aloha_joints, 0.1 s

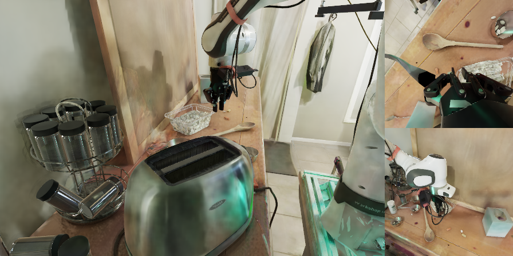R joints -11 8 -27 -127 3 134 1, 430 -337 81, 0 -1 -100, 65 76 0, 29. Camera 262 518 405, 28 -86 -43, -95 -31 -2
[-0.192, 0.135, -0.475, -2.214, 0.059, 2.345, 0.011, 0.32]

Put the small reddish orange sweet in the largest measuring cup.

[-0.247, 0.203, -0.490, -2.137, 0.103, 2.319, -0.102, 0.33]
